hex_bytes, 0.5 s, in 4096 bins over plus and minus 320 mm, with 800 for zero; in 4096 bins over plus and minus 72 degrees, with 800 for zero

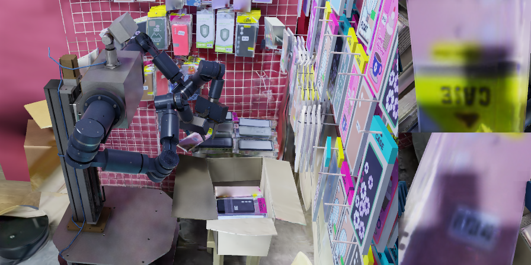R -15 1123 1613, 21 88 43, 90 0 -44, 75. L 29 1133 1658, -22 95 -22, -70 0 71, 92. Camera 2016, 0 56 83, 100 0 0

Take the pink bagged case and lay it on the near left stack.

80080080080080080074E8018008067FA8017FD700
